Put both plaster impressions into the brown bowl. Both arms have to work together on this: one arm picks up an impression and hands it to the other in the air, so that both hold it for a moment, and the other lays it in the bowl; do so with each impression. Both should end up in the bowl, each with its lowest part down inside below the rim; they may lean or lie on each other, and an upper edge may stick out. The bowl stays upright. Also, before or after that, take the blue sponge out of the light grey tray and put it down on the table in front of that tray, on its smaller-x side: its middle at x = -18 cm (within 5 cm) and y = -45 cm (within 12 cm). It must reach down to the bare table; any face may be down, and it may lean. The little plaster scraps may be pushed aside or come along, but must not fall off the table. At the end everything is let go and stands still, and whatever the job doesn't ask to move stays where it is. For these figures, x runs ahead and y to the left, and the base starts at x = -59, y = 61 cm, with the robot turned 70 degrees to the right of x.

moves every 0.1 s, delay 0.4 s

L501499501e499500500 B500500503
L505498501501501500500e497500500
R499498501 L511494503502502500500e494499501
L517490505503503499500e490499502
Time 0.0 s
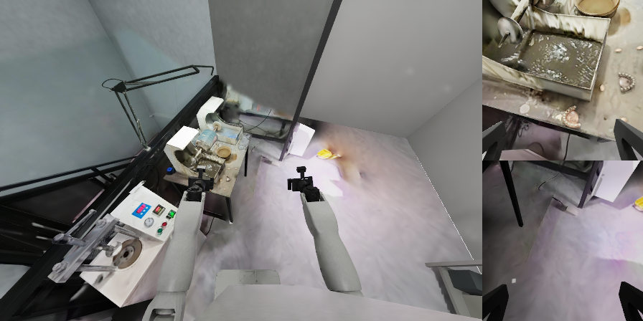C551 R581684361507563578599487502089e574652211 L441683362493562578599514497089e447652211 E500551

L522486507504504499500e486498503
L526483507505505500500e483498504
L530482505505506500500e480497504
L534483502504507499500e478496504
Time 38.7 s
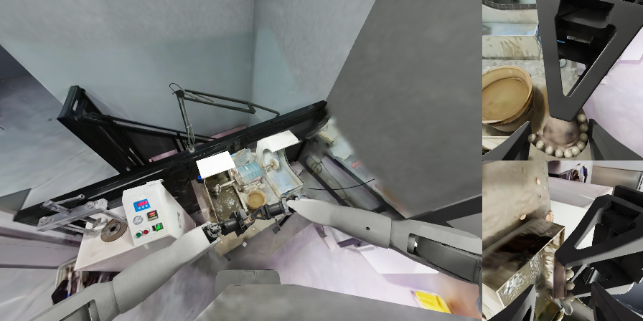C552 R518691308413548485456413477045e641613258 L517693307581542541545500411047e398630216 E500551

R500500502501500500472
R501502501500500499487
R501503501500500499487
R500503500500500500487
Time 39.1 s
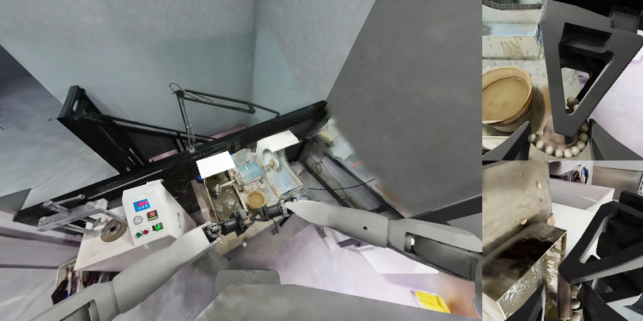C552 R517693307414548485456413478029e640613259 L517692307581542541545500411047e398630216 E500551

R501502501
R501502501
R501502500
R500502500
R500502500
R500502500
R500502500
R501502500
R501502500
hold
L500501500500500500522
L500502499500500500522
L500501500500500500520
R498499499
R498499499
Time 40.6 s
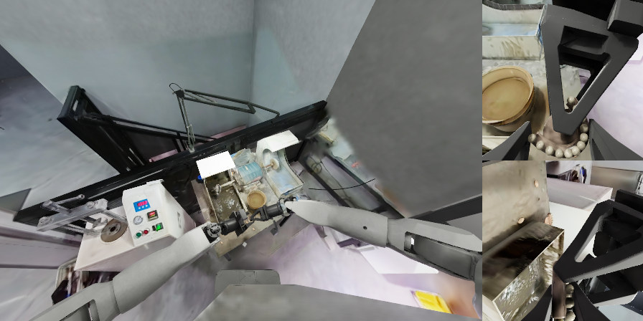C552 R516692307413547484456413478014e640613259 L517692307581542541545500411047e398630216 E500551

hold
hold
R504498500 L495499497
R509496501 L490497495
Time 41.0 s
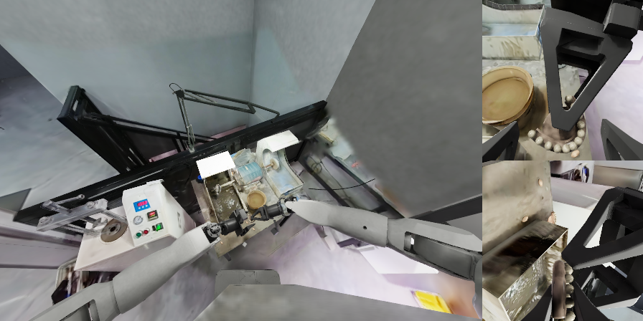C552 R517693308414548485455413478014e640613259 L517692307581542541545500411067e398630216 E500551

R518492505500501499490 L476498493500501502500
R526490510500502498490 L464501492499502504500
R522492510 L470503495499501504500
R513499512499504498490 L470508499499502506500
R506505513498506497490 L471512499498504507500
R503505513498506497490 L464515501497505508500
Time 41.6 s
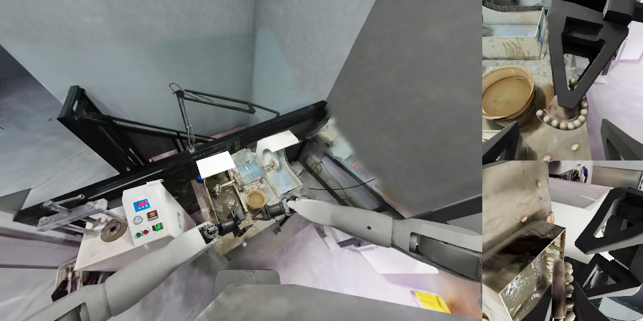C552 R519691307414548485456413478014e642612258 L514690306581542540544501410067e395628215 E500551

R501504507499503498490e500498505 L472512504498503506500
R501507512499505497490e498499507 L471513505499502506500
R501509521498508495490 L470514501498504507500
R500509526498510495490 L463516501498505509500
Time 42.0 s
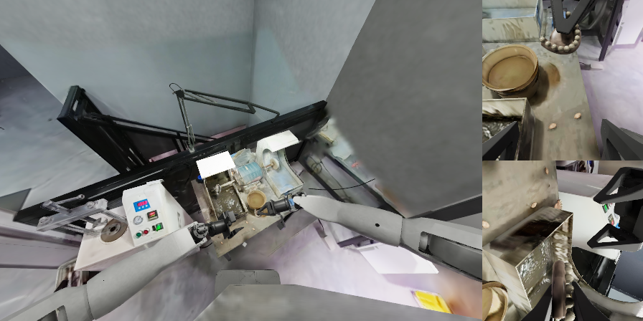C552 R525689314415551490451415482014e645608258 L501693303580549534539501408067e387621214 E500551

R498505517499507497490 L470513504499503507500
R498506515499506497490 L471512504499502507500
R500510519498508495490 L469513501498504507500
R500510524498510495490 L464516501498505508500
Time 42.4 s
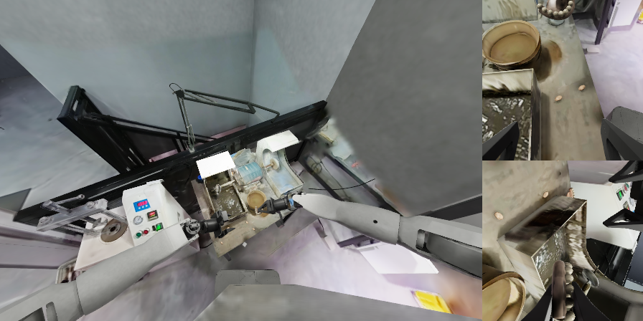C552 R527692319417556497445417489014e645608259 L490697303577557529534501406067e383616216 E500551

R498506516499507497490 L469513504499503507500
R498507514498506497490 L471511504499503506500
R500510519497508496490 L470512501498504507500
R500511524498510495490 L463516502498504509500
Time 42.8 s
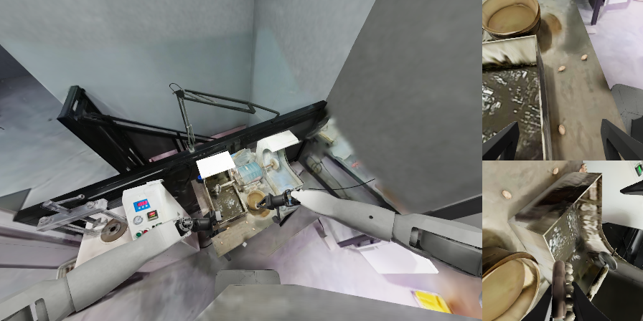C552 R527695327421562505438421498014e642610261 L479702303573565523528502404067e380612218 E500551

R498506516499507497490 L471512503499503506500
R498507515498507497490 L471511504499503506500
R500511521497510495490 L469514502498504507500
R499511525498510494490 L467515502498504508500
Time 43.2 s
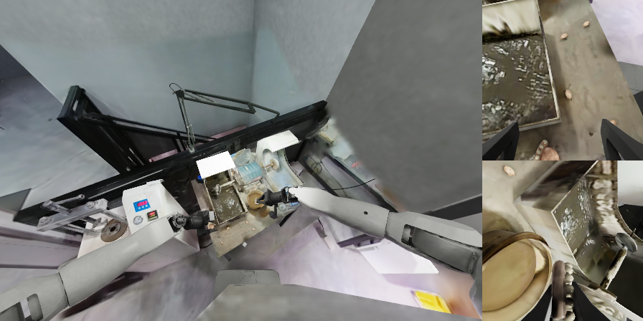C552 R528698334426567512434425507014e639612263 L468706303568571517522502403067e378609219 E500551

R497511523498509495490 L473521504499503507500
R497514522497509495490 L482526504499503505500
R495523518498507497490 L496524502499502502500e508511509
R493531513500504499490 L506518501e508511508
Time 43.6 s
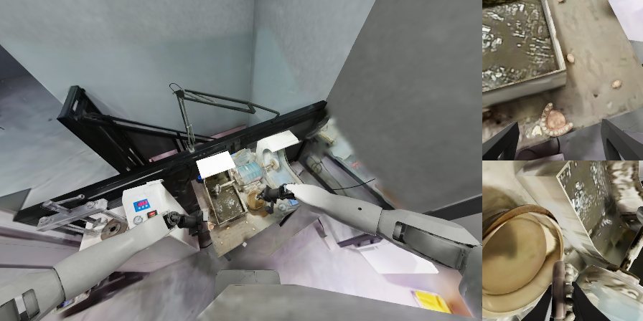C552 R528701341432571518431430517014e636613264 L458710303563577512518501402067e376606220 E500551

R493525505 L506509504
R494523499 L502503506
R494523498 L499502504
R499523500 L497502503
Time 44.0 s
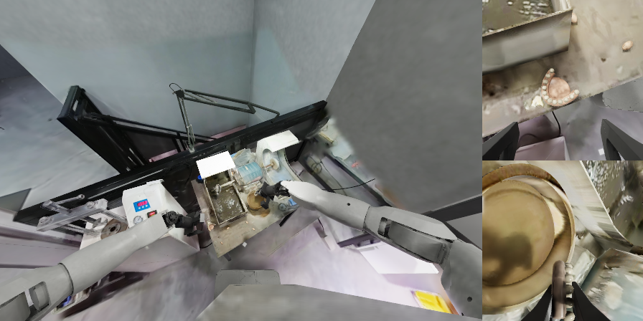C552 R528708351440576524429435528014e629617268 L450720303557582507513499401067e378608223 E500551

R498518497 L497502503
R500514495499500498516 L498501503
R501510496499500498516 L498501503
R501505498499500499514 L499501502
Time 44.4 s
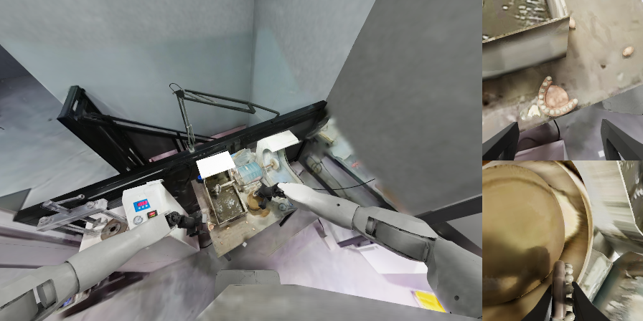C552 R526715353440575526430434528014e623620269 L452721303558581507513499401067e379610224 E500551

R500503500e498505497 L499501501
R499502500e498505497
R499502498
R499502498
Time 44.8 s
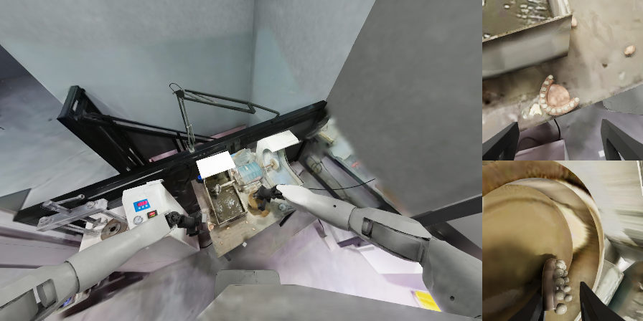C552 R526719352441576525429436529027e621622269 L451721304558581507513499401067e379610224 E500551

R501502498499500498500
R503501499499500496500
R504500499497500493500
R506499498496500491500
